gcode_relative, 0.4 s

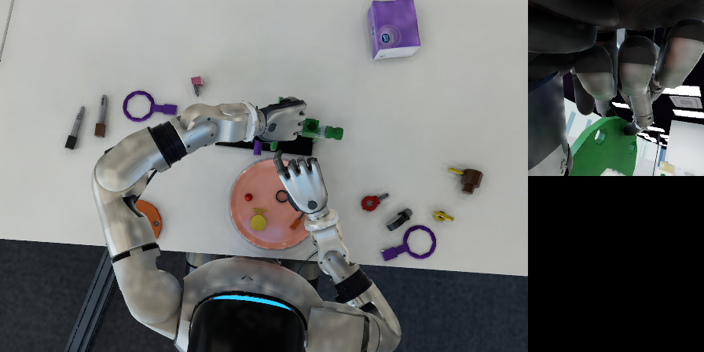R 259 -33 122, 67 35 -65, -51 -42 -75, 36, tips -14 -73 126, -14 -121 125, -1 -82 78, 13 -84 74, 29 -88 66. L 341 -11 134, 27 9 -96, 1 -100 -9, 8, tips 23 80 129, 20 101 128, 20 80 83, 32 82 74, 44 86 63. Camera 132 -11 899, 12 2 -99, 13 -99 0

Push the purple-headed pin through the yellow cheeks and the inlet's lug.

T1 G91 G1 X0.5 Y40.7 Z-34.2 A-12.1 B-5.8 C8.1 S40.2
T2 G91 G1 X0.0 Y0.0 Z0.0 A0.0 B0.0 C0.0 S0.0
